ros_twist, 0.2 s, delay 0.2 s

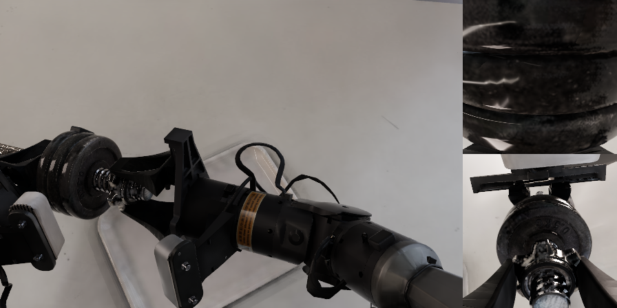R 299 112 172, 25 94 -23, 43 11 90, 45. L 339 221 140, 89 -31 -32, -38 -14 -91, 23. Camera 92 -18 647, 48 5 -88, 11 -99 0

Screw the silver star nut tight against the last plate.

right_twist: {linear: {x: 0.002, y: 0.002, z: -0.002}, angular: {x: 0.49, y: 1.96, z: -0.48}}
right_gripper: {position: 0.034}
left_twist: {linear: {x: 0.003, y: -0.001, z: -0.001}, angular: {x: -0.02, y: 0.00, z: 0.00}}
left_gripper: {position: 0.000}
